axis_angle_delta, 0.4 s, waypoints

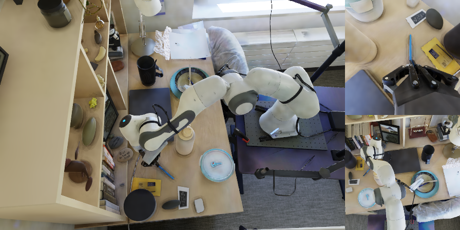R 641 288 26, -39 30 -87, 59 81 2, 6. Camera 550 603 1231, 2 -45 -89, -100 -6 1

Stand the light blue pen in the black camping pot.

position: 4.3 -12.5 11.6; rotation: -0.37 -0.85 0.37 16.7; gripper: 0.0
